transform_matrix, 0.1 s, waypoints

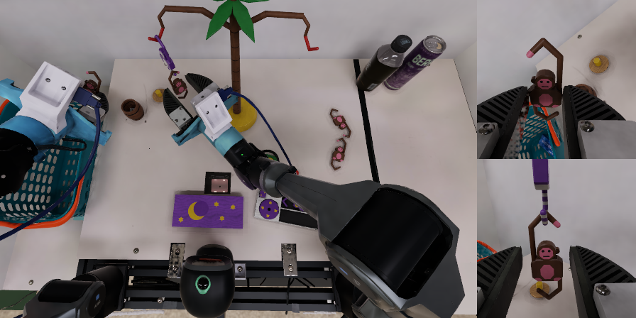R 423 106 170, 75 66 3, 66 -75 -1, 45. L 388 285 201, 82 1 -57, -36 -78 -51, 30. Camera 140 -27 583, 28 1 -96, 1 -100 -1
right matrix: -0.018 0.662 0.749 0.423 -0.024 -0.749 0.662 0.106 1.000 -0.006 0.029 0.170; gripper: 0.045
left matrix: 0.451 -0.355 0.819 0.388 -0.625 -0.780 0.006 0.285 0.637 -0.515 -0.574 0.201; gripper: 0.030

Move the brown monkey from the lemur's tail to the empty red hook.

right matrix: 0.003 0.661 0.750 0.423 0.003 -0.750 0.661 0.106 1.000 0.001 -0.004 0.160; gripper: 0.034
left matrix: 0.452 -0.353 0.819 0.388 -0.621 -0.784 0.005 0.285 0.640 -0.511 -0.574 0.200; gripper: 0.025
